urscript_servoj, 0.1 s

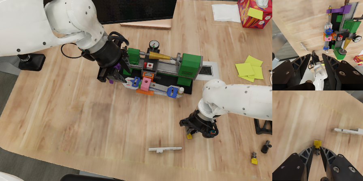R joints 14 -52 -60 -94 -41 -44 10, 330 -209 18, -23 12 -97, -26 95 18, 17. L joints -34 -47 35 -100 122 -22 56, 402 57 290, -1 -46 -89, 98 -18 9, 35. Camera 81 -15 802, 47 6 -88, 13 -99 0
servoj([0.2527, -0.9026, -1.0507, -1.6449, -0.7223, -0.7680, 0.1769]) # right
rq_move(202) # right
servoj([-0.5941, -0.8193, 0.6114, -1.7418, 2.1254, -0.3881, 0.9813]) # left
rq_move(142) # left

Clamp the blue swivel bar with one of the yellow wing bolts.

servoj([0.2672, -0.8977, -1.0531, -1.6540, -0.7153, -0.7758, 0.1827]) # right
rq_move(231) # right
servoj([-0.5897, -0.8273, 0.6082, -1.7410, 2.1199, -0.3925, 0.9738]) # left
rq_move(140) # left
